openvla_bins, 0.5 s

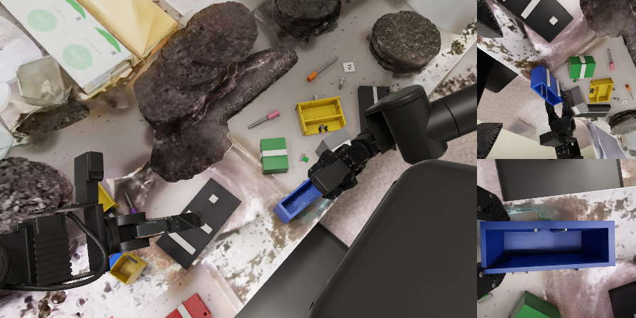R 206 66 917, -22 45 87, -62 -75 22, 48. L -91 110 644, 66 -2 75, 73 -21 -64, 103. Camera 946, 0 -31 -95

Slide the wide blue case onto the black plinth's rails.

89 126 97 140 90 95 9 142 128 144 128 128 128 241
